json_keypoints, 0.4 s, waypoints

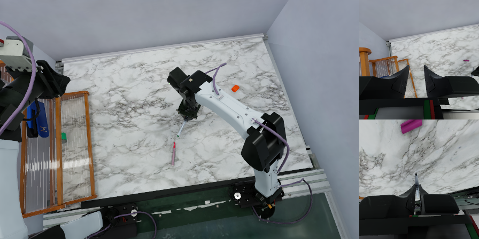R 343 -60 79, 2 -1 -100, -57 -82 0, 11. L 469 327 309, 86 -19 -48, -22 -98 0, 42. Camera 149 -1 766, 27 -4 -96, -16 -99 0
{"right": {"points": [340.1, -58.4, 198.8, 351.3, -47.5, 78.9, 333.9, -72.8, 78.9]}, "left": {"points": [366.0, 350.1, 366.2, 461.8, 296.9, 308.6, 475.4, 356.9, 308.5]}}

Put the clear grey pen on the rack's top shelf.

{"right": {"points": [319.2, -29.2, 216.9, 324.7, -20.9, 96.8, 317.6, -39.6, 96.9]}, "left": {"points": [324.7, 309.6, 348.3, 427.3, 262.2, 297.7, 437.7, 322.3, 299.4]}}
